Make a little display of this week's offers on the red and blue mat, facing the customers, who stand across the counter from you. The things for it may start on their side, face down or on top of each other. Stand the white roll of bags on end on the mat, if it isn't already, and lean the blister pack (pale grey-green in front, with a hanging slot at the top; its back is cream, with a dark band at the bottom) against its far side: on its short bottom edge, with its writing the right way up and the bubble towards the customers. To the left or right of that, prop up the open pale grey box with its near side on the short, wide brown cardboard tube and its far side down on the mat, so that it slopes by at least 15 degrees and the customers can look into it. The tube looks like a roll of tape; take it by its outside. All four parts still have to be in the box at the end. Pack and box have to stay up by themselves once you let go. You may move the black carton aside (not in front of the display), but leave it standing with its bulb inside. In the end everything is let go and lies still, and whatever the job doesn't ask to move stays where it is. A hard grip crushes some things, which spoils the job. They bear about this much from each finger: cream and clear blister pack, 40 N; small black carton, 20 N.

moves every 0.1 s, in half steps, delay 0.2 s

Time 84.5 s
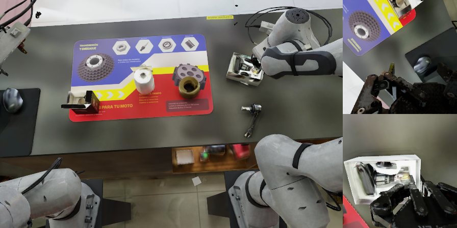C571 R593755384500600500595500468015e611613297 L374696362500600501450501413088e410597251

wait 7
R486482499498506498490
R474462498496512498490
R447454494494520494490
R435462491492526495490
R449484494494518496490
R454486498496518496490
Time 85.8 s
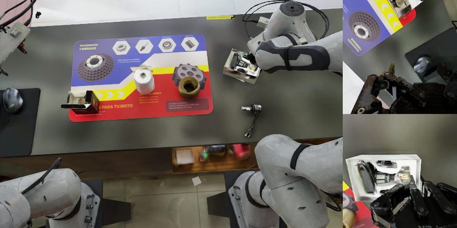C571 R586748384502600496590496457014e607610296 L374696362500600501450501413088e410597251

R448486496494526494490
R439486493494522494490
R438482497494522494490
R441484494494528496490
R443488494492522497490
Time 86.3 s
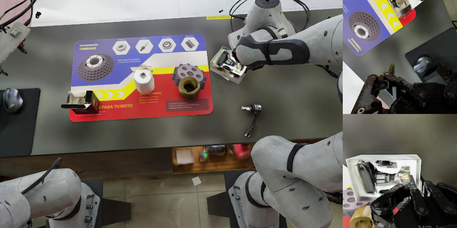C571 R572745382505599490580490441014e599608299 L374696362500600501450501413088e410597251

R438484497492522495490
R437484495492528495490e471500518
R442486496494522496490e473502516
R439486495494522494490
R439484495494528494490
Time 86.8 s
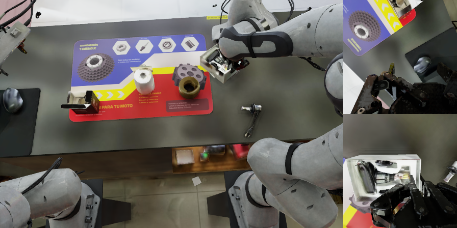C571 R555742380507598481562481424014e593608304 L374696362500600501450501413088e410597251

R441486494494522496490
R437486495494522496490
R437486493492526495490
R440486497492522497490
R440484497492522495490
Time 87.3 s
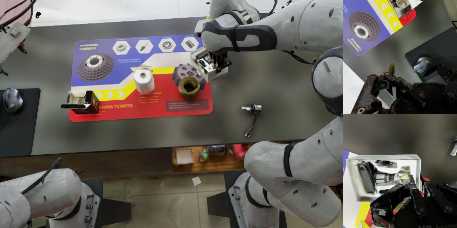C571 R541739378506596474542474413014e588610308 L374696362500600501450501413088e410597251

R439484495492526495490
R439488495494522496490
R448490496496518496490
R461494495496518496490
R460496495494516498490
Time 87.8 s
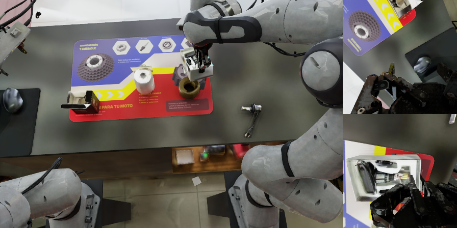C571 R528736377505595468524468408014e585613314 L374696362500600501450501413088e410597251

R464496499496512498490
R482494499498506500490
R486502499498504500490
R486506497
R482508497498504500490e488506507
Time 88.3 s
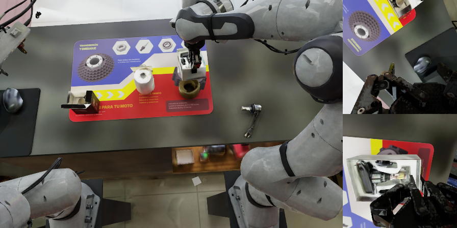C571 R521736377503593465513465407014e583615317 L374696362500600501450501413088e410597251

R484506499500506500490
R484504499498506500490
R486506499
R488504499
R492498501
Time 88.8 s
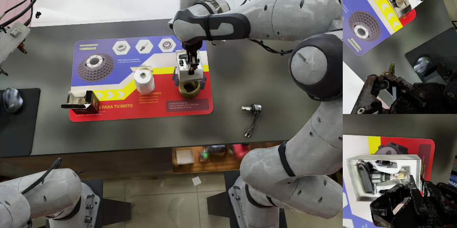C571 R518739376502593463509463408014e582617318 L374696362500600501450501413088e410597251

R496494500
R496496500
R496496498
R496496498
R498496498
hold
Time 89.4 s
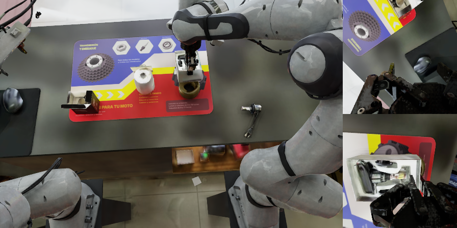C571 R517739376502593463509463408014e581617320 L374696362500600501450501413088e410597251

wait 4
R500506498500502500490
R500512498
R500514498
R500514500
R500516502
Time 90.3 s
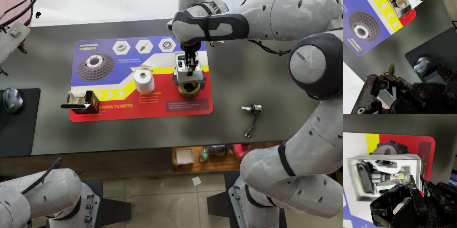C571 R517740375501593463509463408014e581617319 L374696362500600501450501413088e410597251

R498514502
R498516502
R500500500
hold
hold
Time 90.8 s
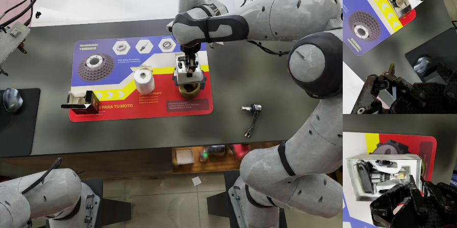C571 R517741375502593463509463408014e581618320 L374696362500600501450501413088e410597251

hold
hold
R500500500500500500517
R500500500500500500517
R500500500500500500517
R500500500500500500509
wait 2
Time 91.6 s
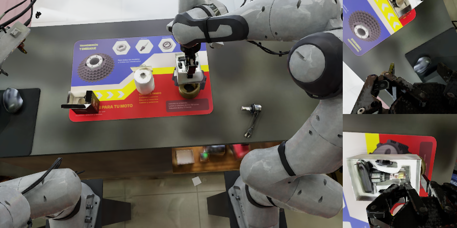C571 R517741375502593463509463408031e581617320 L374696362500600501450501413088e410597251

hold
R501474508
R501448518
R519430509
R533436491
R550446476498500500540
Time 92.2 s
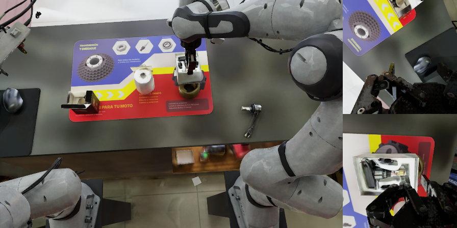C571 R518733378502593463508463407031e581614315 L374696362500600501450501413088e410597251

R554446472500500502540
R556452466500500502540
R551462464500498500540
R544472467500498500537
R525482484500500500529
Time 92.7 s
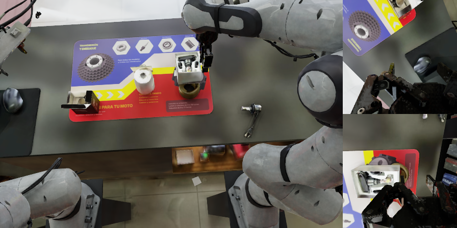C571 R532720371502593463508463408059e579605301 L374696362500600501450501413088e410597251

R523486486500500500520
R519488485498498502512
R525484484
R519486486
R513490489
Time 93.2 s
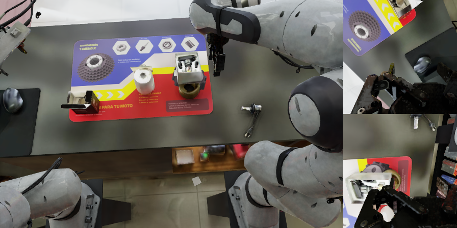C571 R538717367501593463509463408088e574601291 L374696362500600501450501413088e410597251

R513492491
R512492493
R510492493
R510492493
R510494495
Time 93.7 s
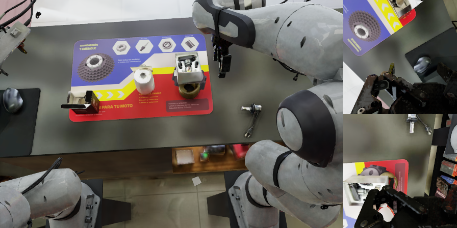C571 R542714364502593463509463408088e568599285 L374696362500600501450501413088e410597251

R506496498
hold
hold
hold
hold
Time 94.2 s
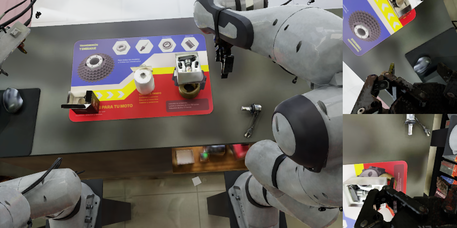C571 R543714364501593463509463408088e567599283 L374696362500600501450501413088e410597251

hold
hold
hold
hold
hold
hold
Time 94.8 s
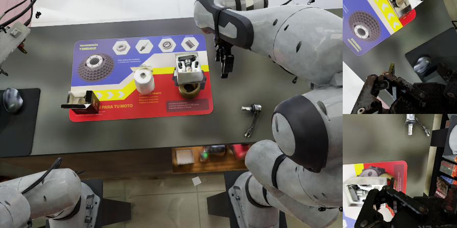C571 R543713364501593463509463408088e567599283 L374696362500600501450501413088e410597251

hold
hold
hold
hold
hold
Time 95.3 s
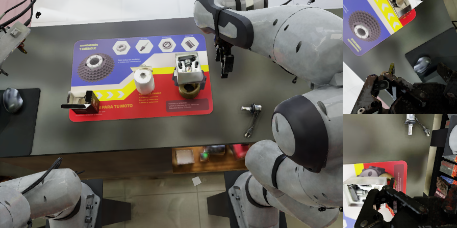C571 R543713364501593463509463408088e567599283 L374696362500600501450501413088e410597251

done
